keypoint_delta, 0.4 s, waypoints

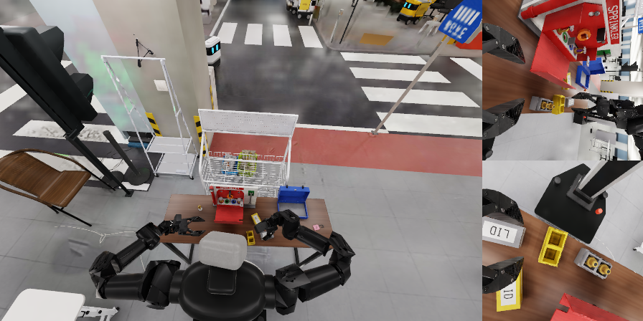R 145 1249 371, -31 95 -7, -43 -7 90, 57. L -220 1199 404, 89 41 18, 21 -3 -98, 62. Camera 1357, 1 79 62, 100 -1 0

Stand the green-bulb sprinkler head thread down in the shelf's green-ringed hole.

R367472470580514543525509512 L498496507501501497498500506
